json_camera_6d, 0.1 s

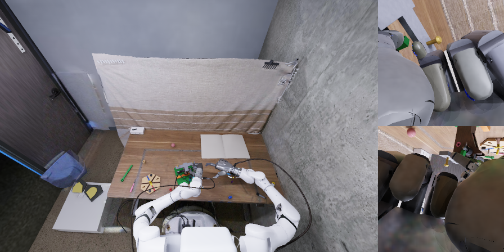R 170 355 1194, -73 51 46, 47 86 -21, 92, tips -25 -114 238, -28 -219 239, 4 -138 136, 28 -137 128, 36 -151 114. L 21 342 1250, -68 -17 72, 66 -58 48, 15, tips -51 155 218, -49 176 219, -24 140 124, -1 144 121, 16 150 113. Camera 1317, 1 -67 -74
{"right": {"position": [0.170, 0.355, 1.194], "rotation": [0.504, -0.060, 0.862, 0.465, 0.859, -0.212], "gripper": 0.092, "thumb": [-0.025, -0.114, 0.238], "index": [-0.028, -0.219, 0.239], "middle": [0.004, -0.138, 0.136], "ring": [0.028, -0.137, 0.128], "little": [0.036, -0.151, 0.114]}, "left": {"position": [0.021, 0.342, 1.250], "rotation": [-0.331, -0.796, -0.506, 0.657, -0.580, 0.482], "gripper": 0.015, "thumb": [-0.051, 0.155, 0.218], "index": [-0.049, 0.176, 0.219], "middle": [-0.024, 0.140, 0.124], "ring": [-0.001, 0.144, 0.121], "little": [0.016, 0.150, 0.113]}}

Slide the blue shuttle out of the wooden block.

{"right": {"position": [0.170, 0.355, 1.194], "rotation": [0.503, -0.060, 0.862, 0.466, 0.859, -0.212], "gripper": 0.094, "thumb": [-0.025, -0.115, 0.238], "index": [-0.028, -0.219, 0.239], "middle": [0.004, -0.138, 0.136], "ring": [0.028, -0.137, 0.128], "little": [0.036, -0.151, 0.114]}, "left": {"position": [0.023, 0.341, 1.248], "rotation": [-0.335, -0.796, -0.504, 0.657, -0.581, 0.480], "gripper": 0.017, "thumb": [-0.051, 0.156, 0.218], "index": [-0.049, 0.175, 0.218], "middle": [-0.024, 0.140, 0.124], "ring": [-0.001, 0.144, 0.121], "little": [0.016, 0.150, 0.113]}}
